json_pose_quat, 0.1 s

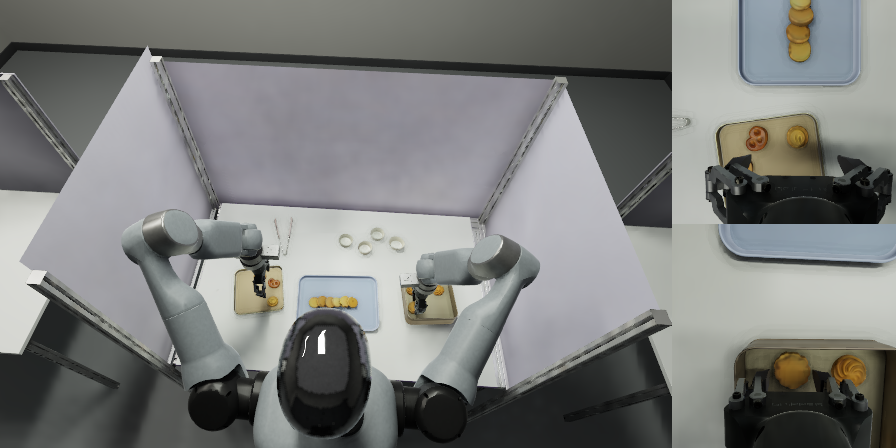R 432 -288 22, 0 0 -100, 100 8 0, 52. L 437 251 128, 0 -9 -100, -100 -4 0, 101. Camera -142 -19 1387, 56 3 -83, 6 -100 1
{"right": {"position": [0.432, -0.288, 0.022], "rotation": [0.002, -0.677, -0.736, 0.000], "gripper": 0.052}, "left": {"position": [0.437, 0.251, 0.128], "rotation": [0.030, 0.721, -0.692, 0.031], "gripper": 0.101}}

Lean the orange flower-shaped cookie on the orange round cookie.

{"right": {"position": [0.433, -0.288, 0.019], "rotation": [0.000, -0.677, -0.736, -0.003], "gripper": 0.047}, "left": {"rotation": [0.030, 0.722, -0.691, 0.031], "gripper": 0.102}}
